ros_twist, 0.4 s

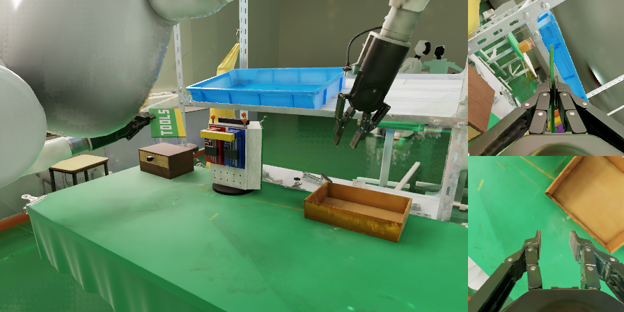R 336 -385 240, 8 32 -95, 61 -77 -20, 39. L 383 291 235, 95 -26 19, -28 -39 88, 4. Camera -435 -534 422, 82 49 -28, 51 -86 0

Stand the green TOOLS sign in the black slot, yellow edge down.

right_twist: {linear: {x: 0.000, y: 0.000, z: 0.000}, angular: {x: 0.00, y: 0.00, z: 0.00}}
right_gripper: {position: 0.040}
left_twist: {linear: {x: 0.015, y: -0.065, z: 0.094}, angular: {x: 0.43, y: -0.16, z: -0.54}}
left_gripper: {position: 0.000}
